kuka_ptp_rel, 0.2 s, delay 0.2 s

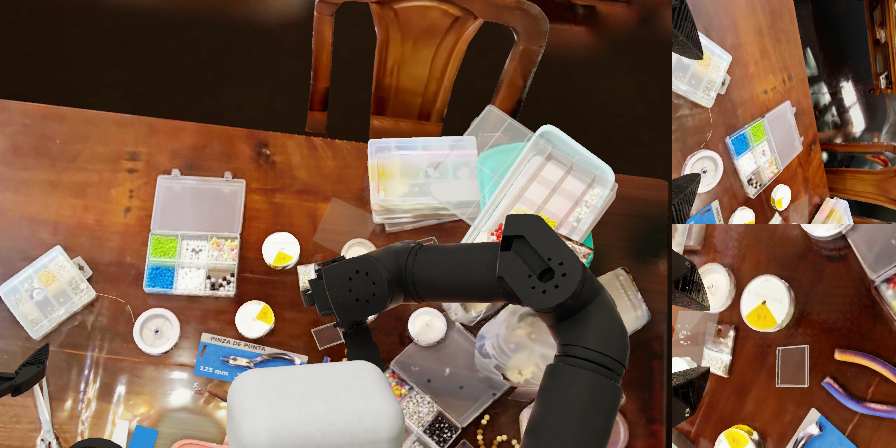R joints 83 -165 -54 -100 38 -13 49, 421 17 84, 30 11 -95, -44 90 -4, 49. L joints 33 8 61 -139 1 45 -77, 265 449 221, 75 -30 -59, -36 -93 2, 92. Camera -29 -44 1565, 35 4 -93, 12 -99 0

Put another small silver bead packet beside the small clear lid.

R: PTP_REL {A1 0.36, A2 -0.98, A3 0.45, A4 0.41, A5 0.68, A6 -0.05, A7 -0.99}
R: GRIP(42.3)
